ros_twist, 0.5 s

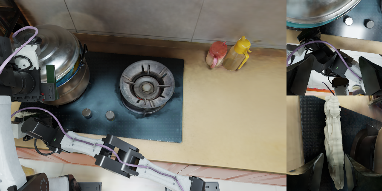R 297 412 37, 54 73 -42, 74 -18 65, 40. L 270 275 314, 48 -1 -88, 2 -100 2, 87. Camera -19 -36 895, 44 0 -90, 0 -100 0

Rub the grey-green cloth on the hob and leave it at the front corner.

right_twist: {linear: {x: -0.070, y: -0.037, z: 0.081}, angular: {x: -0.01, y: 0.00, z: 0.00}}
right_gripper: {position: 0.054}
left_twist: {linear: {x: 0.000, y: 0.000, z: 0.000}, angular: {x: 0.00, y: 0.00, z: 0.00}}
left_gripper: {position: 0.087}
